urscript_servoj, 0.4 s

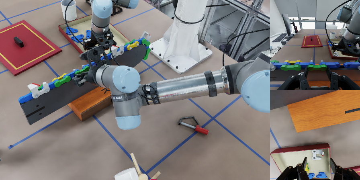R joints 29 -56 101 -113 107 -14, 385 -206 71, -7 -30 -95, 97 -23 0, 76. L joints -46 -144 -47 -184 -133 -10, 584 -10 188, 0 -82 -57, -100 0 0, 64. Camera 936 621 904, -47 -46 -75, -75 66 7
servoj([0.5044, -0.9739, 1.7609, -1.9670, 1.8654, -0.2388]) # right
rq_move(33) # right
servoj([-0.7951, -2.5184, -0.8263, -3.2131, -2.3241, -0.1783]) # left
rq_move(70) # left

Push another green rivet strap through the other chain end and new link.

rq_move(34) # right
rq_move(26) # left
